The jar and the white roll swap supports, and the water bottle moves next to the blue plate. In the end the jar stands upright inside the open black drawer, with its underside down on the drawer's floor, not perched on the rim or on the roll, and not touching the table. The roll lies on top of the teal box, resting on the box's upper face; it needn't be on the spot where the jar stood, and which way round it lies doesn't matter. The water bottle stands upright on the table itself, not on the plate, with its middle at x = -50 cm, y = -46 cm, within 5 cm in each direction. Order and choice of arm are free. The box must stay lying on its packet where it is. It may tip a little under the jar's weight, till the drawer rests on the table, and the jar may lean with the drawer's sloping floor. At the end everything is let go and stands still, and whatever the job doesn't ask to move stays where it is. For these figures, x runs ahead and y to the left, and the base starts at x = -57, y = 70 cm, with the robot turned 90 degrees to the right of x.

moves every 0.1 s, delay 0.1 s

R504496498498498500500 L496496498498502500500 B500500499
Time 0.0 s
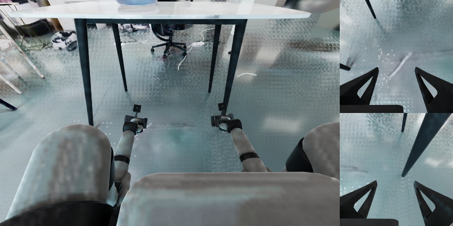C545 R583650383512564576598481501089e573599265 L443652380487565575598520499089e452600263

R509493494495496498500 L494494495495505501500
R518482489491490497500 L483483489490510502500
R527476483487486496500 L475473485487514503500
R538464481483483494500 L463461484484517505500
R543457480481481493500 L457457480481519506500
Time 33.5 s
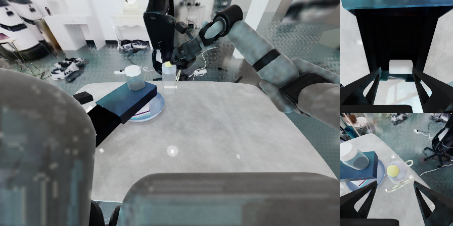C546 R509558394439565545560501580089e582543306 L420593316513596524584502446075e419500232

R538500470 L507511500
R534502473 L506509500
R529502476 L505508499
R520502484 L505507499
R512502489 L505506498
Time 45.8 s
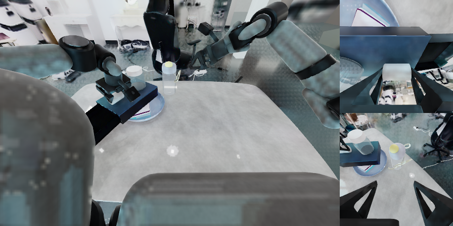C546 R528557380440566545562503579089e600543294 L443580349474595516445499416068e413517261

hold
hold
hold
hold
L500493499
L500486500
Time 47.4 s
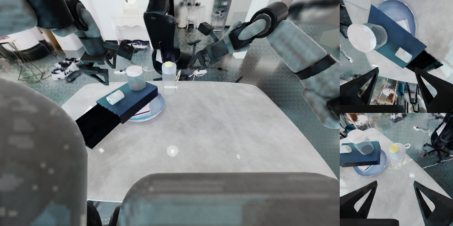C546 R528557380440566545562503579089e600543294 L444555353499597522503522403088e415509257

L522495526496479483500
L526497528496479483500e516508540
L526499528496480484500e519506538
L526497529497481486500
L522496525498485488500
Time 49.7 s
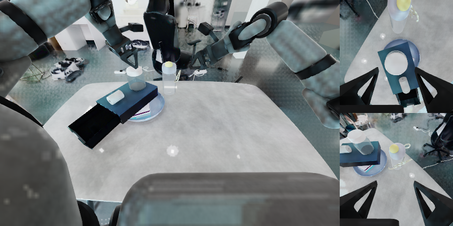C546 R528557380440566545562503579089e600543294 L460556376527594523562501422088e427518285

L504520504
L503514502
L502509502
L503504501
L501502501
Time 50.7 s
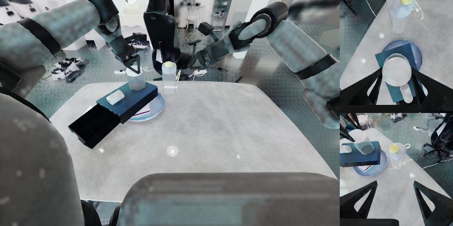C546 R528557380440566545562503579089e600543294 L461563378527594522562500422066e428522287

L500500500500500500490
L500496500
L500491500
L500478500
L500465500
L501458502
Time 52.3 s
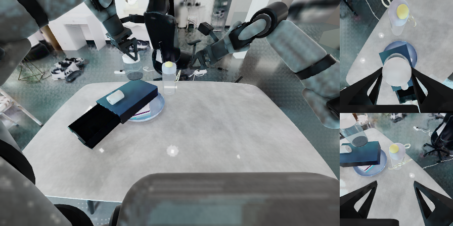C546 R528557380440566545562503579089e600543294 L461548377527594520562499422066e432511286

L500497501
L500498500
hold
L496499494
L492499489
L479500475502499499490
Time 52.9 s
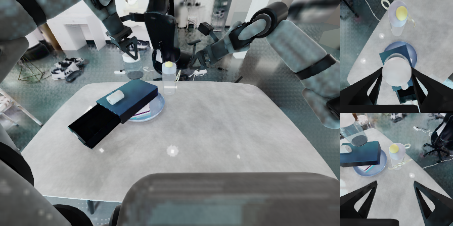C546 R528557380440566545562503579089e601543294 L461547376528594521561500421066e430510284

L468502464503498498490
L456505451502498498490
L450508446502497499490
L449507443502497499490
L450505443502497498490
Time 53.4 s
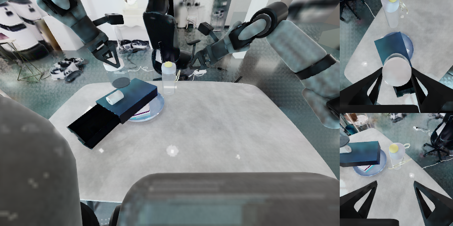C546 R528557380440566545562503579089e600543294 L448547355532591527560502420066e418507260

L450503443503497498490
L450503442503497499490
L457514447502497499490
L464522454503498499490
L481536473
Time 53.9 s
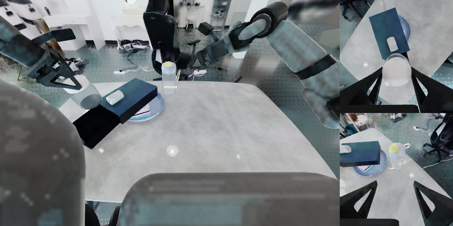C546 R528557380440566545562503579089e600543294 L427552329535588533562505421066e421496227

L493545489
L501542499
L503540498
L502532498
L501527499
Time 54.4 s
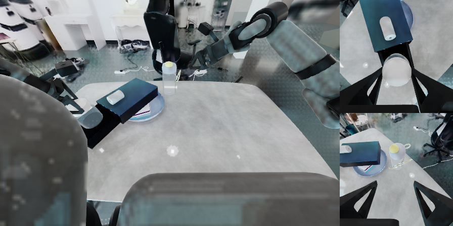C546 R528557380440566545562503579089e600543294 L424571324535587535563506422066e423497224

L500519499
L500514498
L500508499
L499504499
L499503498
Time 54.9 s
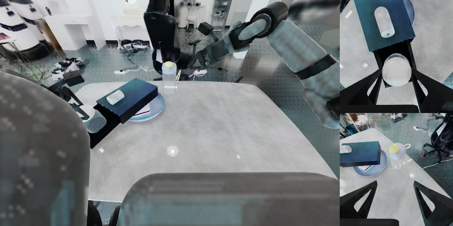C546 R528557380440566545562503579089e600543294 L424577325535587534562506422066e422498227

L499503498
L499503498
L499503498
L499502498
hold
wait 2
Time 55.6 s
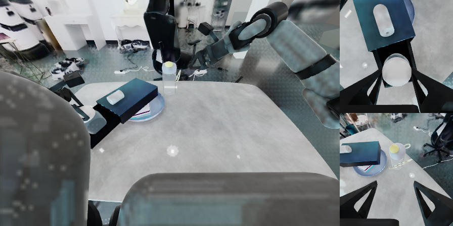C546 R528557380440566545562503579089e600543294 L424578324535587534562505422066e422498227

hold
L500501500
L500503500
L500502500500500500523
L500500501500500500523
L501500501500500500516
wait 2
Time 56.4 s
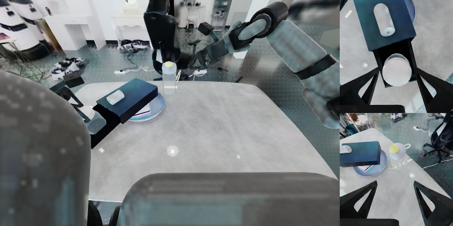C546 R528557380440566545562503579089e600543294 L423578324535587534562505422086e422498227

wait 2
L499495498
L496490496
L493477492
L489466489
L490456493
L494454495
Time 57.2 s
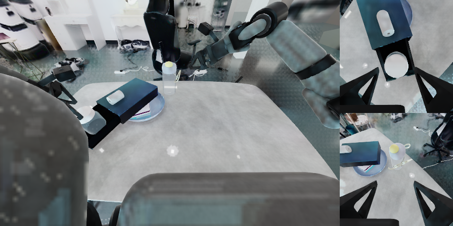C546 R528557380440566545562503579089e600543294 L421570322535587534562505421086e423496223

L498458498
L498464498
L499476498
L498483498
L499492497
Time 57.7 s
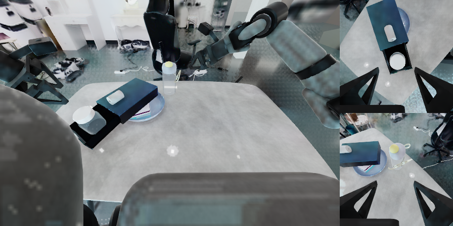C546 R528557380440566545562503579089e600543294 L421554322535587534562506421086e426495219

L499495498
L499496498
L499496498
L499496498
L499496498
L499497498
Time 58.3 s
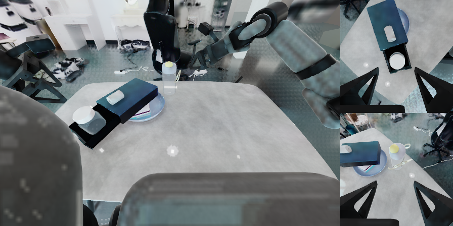C546 R528557380440566545562503579089e600543294 L421553321535587534562506421086e426495219

L500498499
hold
hold
hold
hold
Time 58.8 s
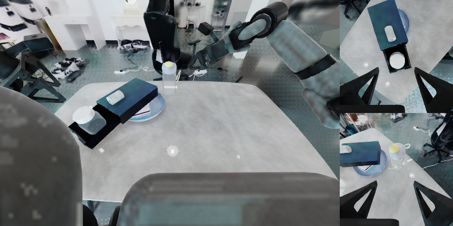C546 R528557380440566545562503579089e600543294 L420553321535587534562506422086e426495218

hold
hold
hold
hold
hold
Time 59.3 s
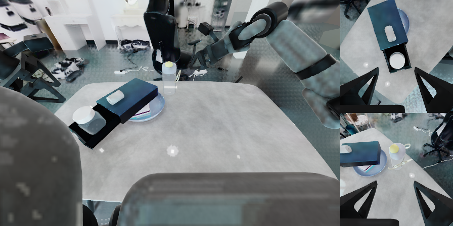C546 R528557380440566545562503579089e600543294 L420553321535587534562506422086e426495218

hold
hold
hold
hold
hold
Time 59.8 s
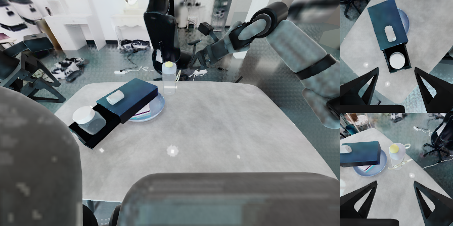C546 R528557380440566545562503579089e600543294 L420553321535587534562506422086e426495218

done
